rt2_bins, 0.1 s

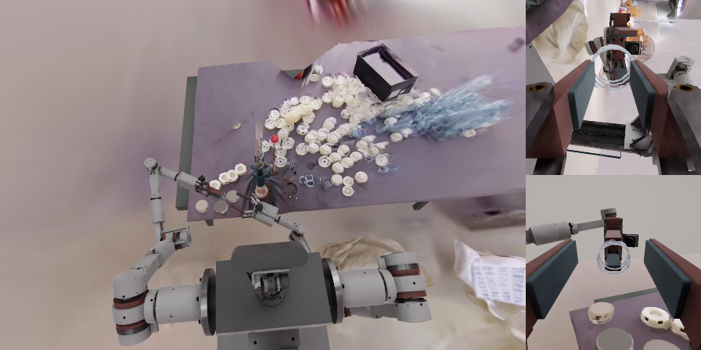R 432 114 177, 41 87 26, 90 -43 0, 55. L 469 187 172, -42 -90 -15, -6 -14 99, 29. Camera -90 12 1296, 50 -2 -87, -8 -100 -2

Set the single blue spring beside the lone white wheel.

0 118 116 128 128 128 128 73 134 136 123 150 118 127 255
